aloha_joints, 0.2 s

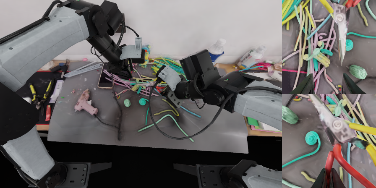R joints 33 84 55 -26 -14 -20, 290 -78 119, 34 50 -80, 83 -55 1, 7. L joints -26 117 110 -72 26 64, 360 56 160, -3 -46 -89, -100 4 2, 34. Camera 59 4 557, 46 1 -89, 2 -100 -1
[-0.454, 2.046, 1.918, -1.252, 0.448, 1.110, 0.35, 0.568, 1.464, 0.955, -0.458, -0.240, -0.345, 0.07]

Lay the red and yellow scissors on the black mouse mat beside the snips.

[-0.454, 2.046, 1.918, -1.252, 0.448, 1.111, 0.36, 0.630, 1.616, 1.104, -0.562, -0.429, -0.637, 0.00]
